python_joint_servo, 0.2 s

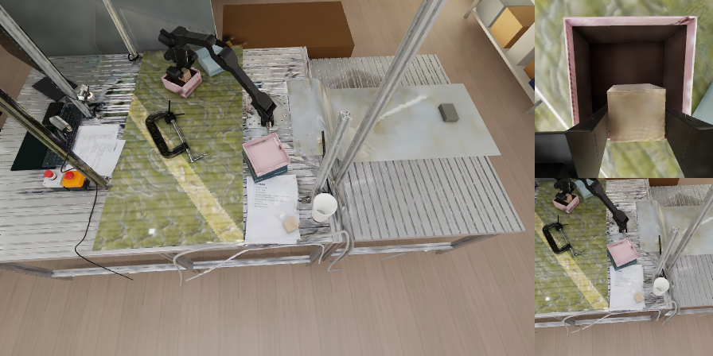R joints -121 136 124 -65 0 -1, 443 -263 90, 19 -12 -97, -50 -86 0, 45. Camera 2 865 1084, 0 -45 -89, -100 0 0
arm.servo_j([-2.107, 2.375, 2.166, -1.134, 0.001, -0.011])
arm.gripper.move(0.045)

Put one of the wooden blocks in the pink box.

arm.servo_j([-2.109, 2.447, 2.091, -1.043, 0.004, -0.013])
arm.gripper.move(0.000)
